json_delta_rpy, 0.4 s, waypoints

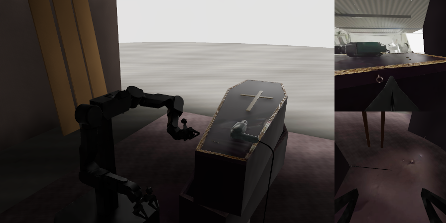R 603 -258 -270, 85 -7 -52, 0 -99 13, 99. L 591 273 -9, 95 -8 30, -8 -100 -1, 0. Base. Camera 1369 -1290 774, -51 79 -34, 84 54 0

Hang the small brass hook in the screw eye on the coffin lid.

{"right": {"position": {"x": 0.1, "y": 0.0, "z": 0.1}}, "left": {"position": {"x": -0.4, "y": 2.6, "z": 6.7}, "rotation": {"roll": 1.3, "pitch": 7.3, "yaw": 0.5}, "grip": 0.04}}
